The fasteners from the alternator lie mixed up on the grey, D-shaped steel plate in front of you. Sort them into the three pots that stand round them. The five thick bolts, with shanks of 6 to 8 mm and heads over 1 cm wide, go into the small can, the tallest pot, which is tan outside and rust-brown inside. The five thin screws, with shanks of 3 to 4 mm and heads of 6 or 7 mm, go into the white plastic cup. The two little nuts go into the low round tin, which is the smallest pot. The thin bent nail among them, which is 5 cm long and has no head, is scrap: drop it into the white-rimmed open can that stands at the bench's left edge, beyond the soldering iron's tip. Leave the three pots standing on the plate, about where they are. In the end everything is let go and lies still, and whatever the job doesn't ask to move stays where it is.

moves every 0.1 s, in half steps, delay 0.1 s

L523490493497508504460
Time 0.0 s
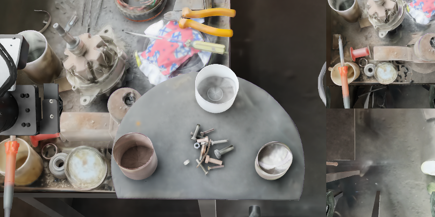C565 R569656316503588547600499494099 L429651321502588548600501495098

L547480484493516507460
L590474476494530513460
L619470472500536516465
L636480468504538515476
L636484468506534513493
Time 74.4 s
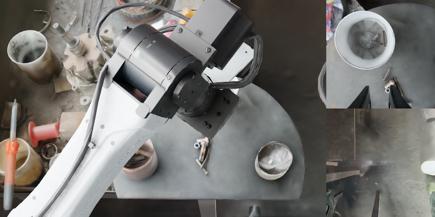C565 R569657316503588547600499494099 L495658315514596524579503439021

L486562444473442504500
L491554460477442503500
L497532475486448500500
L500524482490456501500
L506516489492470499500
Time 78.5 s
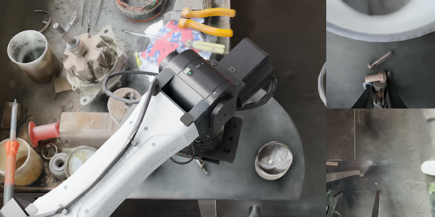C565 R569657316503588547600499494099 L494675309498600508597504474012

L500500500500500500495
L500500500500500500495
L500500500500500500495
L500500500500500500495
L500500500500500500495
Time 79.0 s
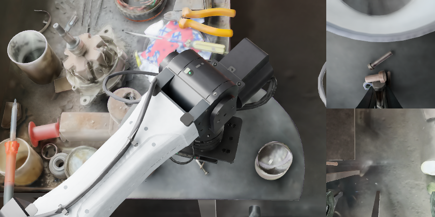C565 R569657316503588547600499494099 L494675309498600508597504474010

L498488498503500496507
L495476495505500495500
L489456488512500487500
L484436484517500482500
L486438486516500484500
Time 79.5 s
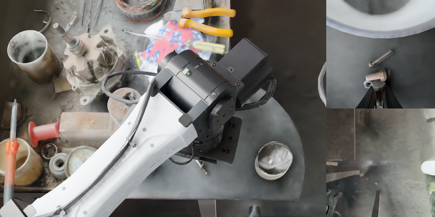C565 R569657316503588547600499494099 L493672308500599510597502474010

L489456490512500487500
L495478495505500495500
L496484497
L498484498
L499484496
L499484496
L498484498
L498486498
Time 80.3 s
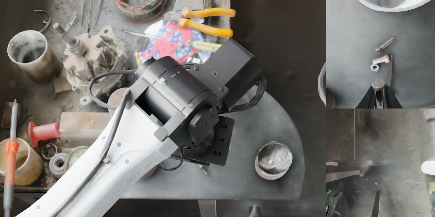C565 R569657316503588547600499494099 L492668308505599514597499474010

L498490498
L498496498
hold
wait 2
L494478497509504495500
L491454495516508488500
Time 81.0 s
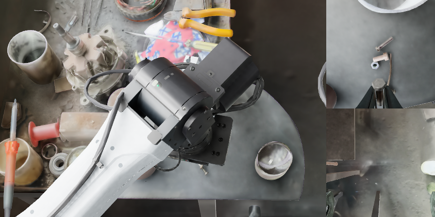C565 R569657316503588547600499494099 L492666307507598517596498474010

L459422490528514484500
L433400489537520483500
L418420493534520490500
L413450500528518502500
L417478503519518511500
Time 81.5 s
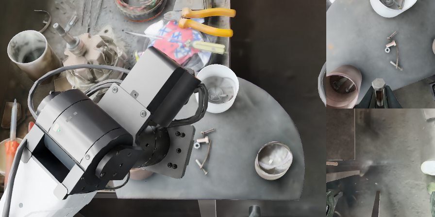C565 R569657316503588547600499494099 L478647304521590537593493463010

L445502505508514513500
L465538507493516519500
L477566509483518524500
L481578509478516525500
L489562509481514520500
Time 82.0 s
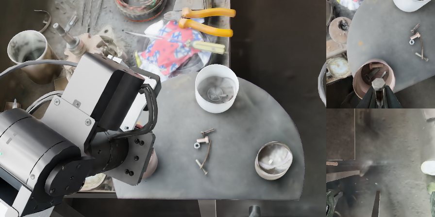C565 R569657316503588547600499494099 L469652304514592535590503456010

L495554509482514516500
L501552510482514514500
L503556508480512513500
L503552508482510514500
L503548508482508512500
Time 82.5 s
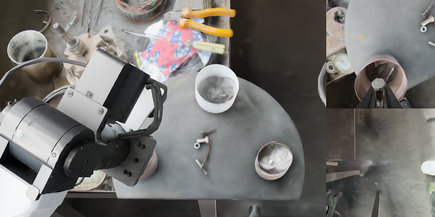C565 R569657316503588547600499494099 L469657305511595529586506449010

L503540508485506508500
L501540508485504508500
L501540506485506508500
L503544506484506510500
L503542506485506508500
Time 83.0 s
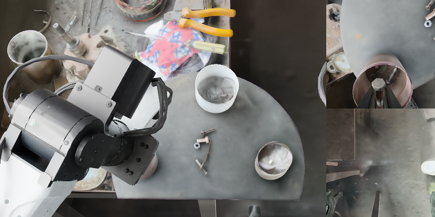C565 R569657316503588547600499494099 L468659305508596526583508445010

L503536506487502506514
L503530506489500505506
L503528506489500505500
L503528506490500503500
L503528506490500503500
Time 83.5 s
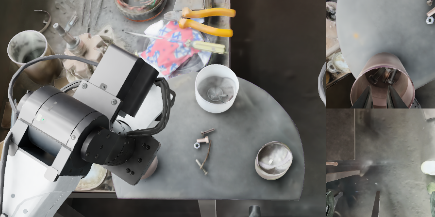C565 R569657316503588547600499494099 L468661306507597523582508444017

L503522505492498503500
L503512505
L502504502
hold
hold
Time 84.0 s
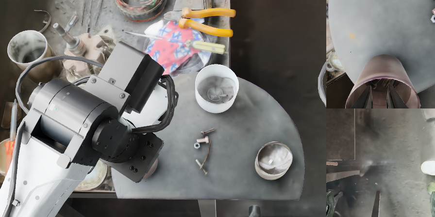C565 R569657316503588547600499494099 L469664306505598520582507443017

hold
L500492498504502499500
L500482498508504497500
L499456492517508492500
L500432488528510488500
L528410490535514483500
L553400493535516481500
L582454507513514492506
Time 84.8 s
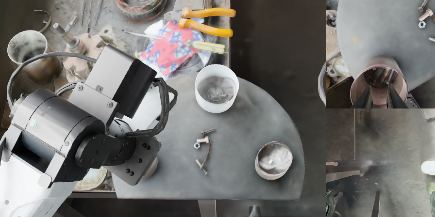C565 R569657316503588547600499494099 L473654305515594531579508439017

L594512521494510503506
L581564525477508517500
L564578521475508521500
L541560512481508518500
L527550506484510514500
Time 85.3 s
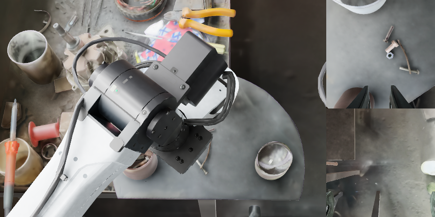C565 R569657316503588547600499494099 L487665310507598517573506432022

L516536502488510511500
L510530499491512509500
L506522497493512507500
L506516497493510505500
L506510497495508503500
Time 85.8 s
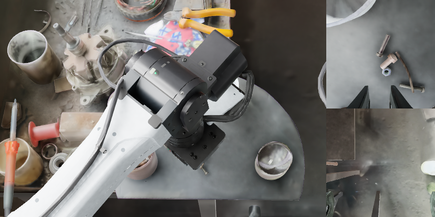C565 R569657316503588547600499494099 L489671311501600510571506430022

L505504495498506502500
L505500495
L505500495
L503500494
L503500496
L503500496
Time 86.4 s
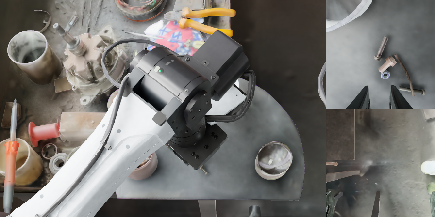C565 R569657316503588547600499494099 L489672311501600509570506429022

L503500496
hold
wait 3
L502506500
L504510501496500501500
L506516501494500503500
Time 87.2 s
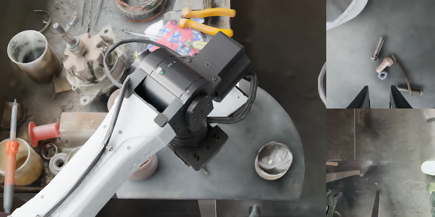C565 R569657316503588547600499494099 L490672310501600509569506428022

L506516501494500501500
L506514503496500501500
L504512503496500501500
L503516505495498503500
L503514505
